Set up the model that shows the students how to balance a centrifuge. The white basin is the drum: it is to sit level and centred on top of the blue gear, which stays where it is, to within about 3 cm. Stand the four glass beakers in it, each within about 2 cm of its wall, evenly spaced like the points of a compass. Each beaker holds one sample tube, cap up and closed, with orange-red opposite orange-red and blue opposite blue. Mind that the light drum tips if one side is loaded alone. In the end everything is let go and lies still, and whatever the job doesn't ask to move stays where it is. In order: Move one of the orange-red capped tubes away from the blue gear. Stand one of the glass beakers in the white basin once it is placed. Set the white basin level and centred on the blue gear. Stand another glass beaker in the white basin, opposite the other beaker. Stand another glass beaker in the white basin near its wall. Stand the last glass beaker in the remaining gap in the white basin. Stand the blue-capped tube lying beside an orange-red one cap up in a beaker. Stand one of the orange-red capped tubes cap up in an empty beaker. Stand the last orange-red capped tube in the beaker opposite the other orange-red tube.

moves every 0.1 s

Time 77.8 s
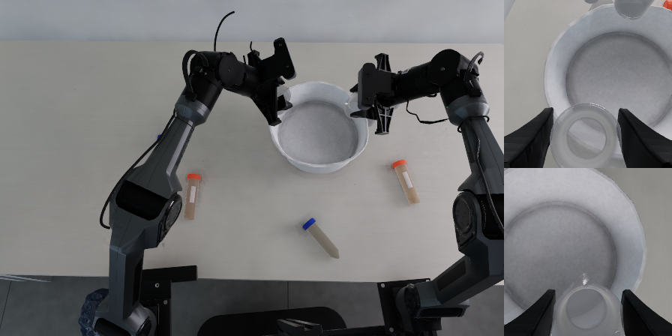C569 R551690357450584523506476597051 L515687362558578524525511404052

R495513502499497498490 L524511491501510499490
R496511502 L520509493501508499490
R496510502499498499490 L517506495501506499490
R497509502 L515503496501505499490
R497509503 L514501496501504498490
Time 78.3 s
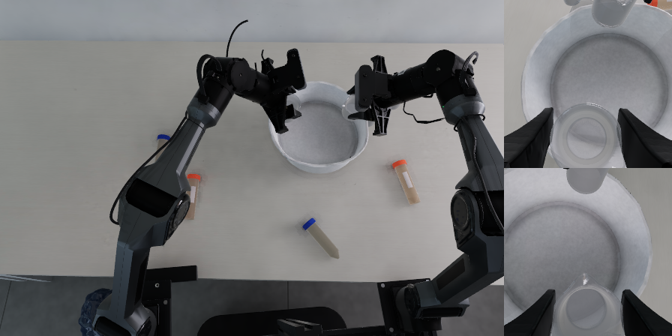C569 R550691357450584522504477597051 L520692360560578519517510402052

R497509502499498498490 L514501496501504498490
R496509502 L513502496501504499490
R496508502 L513503496501504499490
R497507502 L512501496501504499490
R498506503 L509499497501503499490
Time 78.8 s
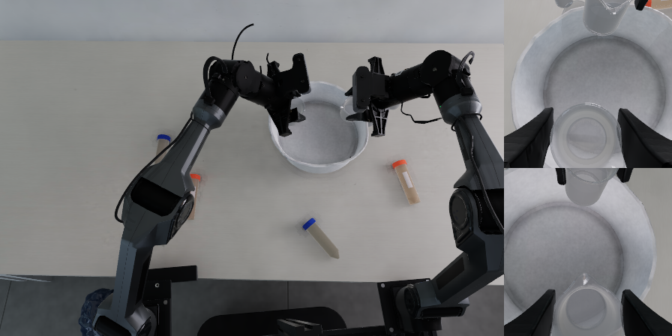C569 R549692357450584520503478598051 L522694359560578516514510401052

R499506503 L508497498
R499506503 L507496498
R499506503 L506496497
R499504503 L506497496
R499502502 L505498496
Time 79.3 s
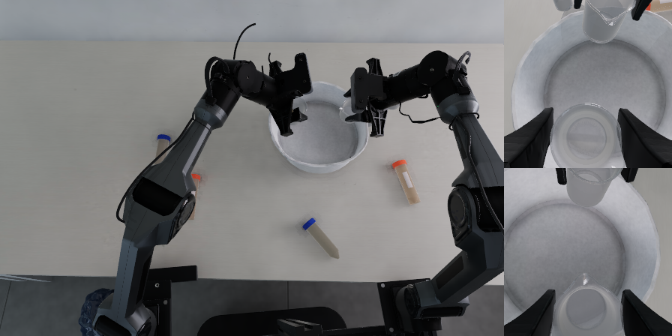C569 R549694357451585519502479598051 L524694359561578516513511401052

L503498498
L501499499
hold
hold
hold
R500515501495500499490 L499516500497500502490
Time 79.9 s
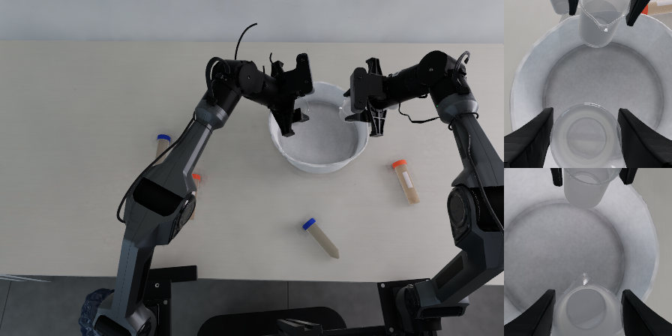C569 R549694358451585520502478598051 L524693358561577516512511401052

R500530501490500497490 L499530501495500505490
R500539500487500496490 L499540501493500506490
R501532497489500497490 L499534501494500506490
R501526496491500497490 L499528500496499505490
R500521496492500498490 L499522501497499504490
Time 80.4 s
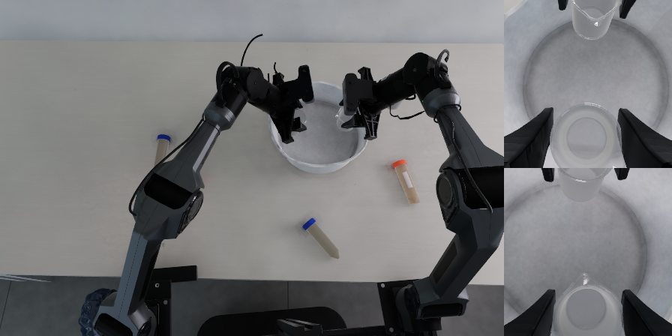C569 R549707359455589510501489599051 L524706358557582509511504401052

R499519496492500498490 L499520501498499503490
R500518495493500499490 L499520502498499503490
R500515495494500499490 L499517502498499502490
R500511495495500499490 L499514502
R500510495495500499490 L499512502499499502490
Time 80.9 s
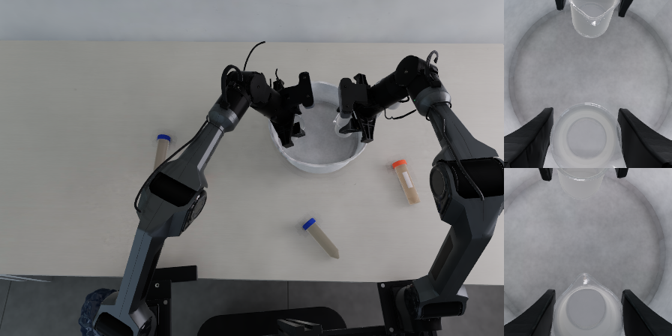C569 R549714359456590504501496600051 L524712358554584506510501401052

R500509496496500499490 L499510503
R500509496496500499490 L499511503
R500509496496500499490 L499510503500499502490
R500506496496500500490 L499507503
R500503496497501500490 L499505502
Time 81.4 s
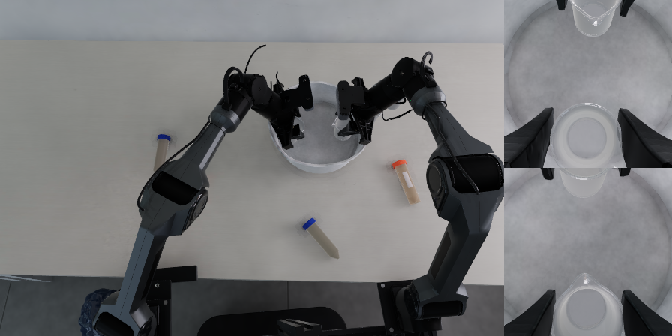C569 R549717359457590502500499600051 L524716358553584505510500401052

R500501496 L499503502
R500500496 L499501502
R500500496 L499501503
R500500496 L499501502
R500500496 L499501502
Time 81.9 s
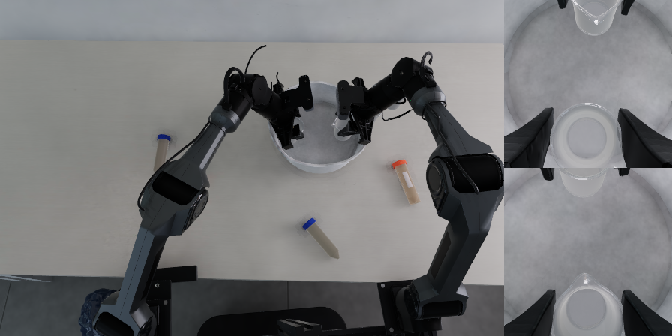C569 R549717359457590501501499600051 L524716358553585506511500401052

R500500497
R500500497
R500500498
hold
hold
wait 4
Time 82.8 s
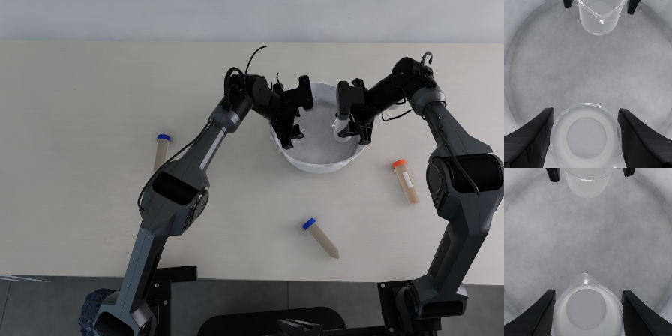C569 R549717358457590500501500600051 L524716358553585506511501401052

R500500500500500500514 L500500500500500500514
R500500500500500500509 L500500500500500500509
hold
hold
hold
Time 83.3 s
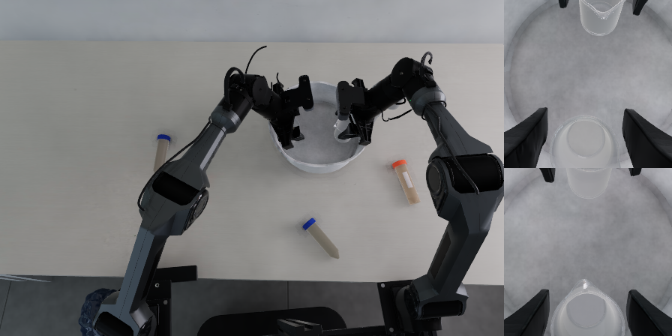C569 R549717358457590500501500600060 L524716358553585507511501401061

hold
R500491500502500501500 L500483500502500498500
R500482500505500501500 L499466499504500496500
R500477500506499502500 L489458499504495497500
R500475500506500502500 L479457500502491498500
R500479500505500502500 L474466501501488499500
